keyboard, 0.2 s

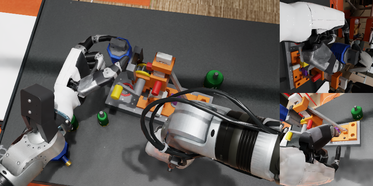R 98 635 206, 35 63 69, -31 77 -55, 27, tips 10 83 183, 0 126 182, -11 82 116, -28 85 117, -46 87 119. L -38 548 331, 89 -18 42, 38 -19 -90, 42, tips 6 -72 186, -4 -133 182, -16 -84 118, -33 -83 117, -51 -87 118. Camera 765, 0 91 41, 100 0 0

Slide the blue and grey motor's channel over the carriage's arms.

R> z7 L> d1 f1 w1 k1 j1 x42
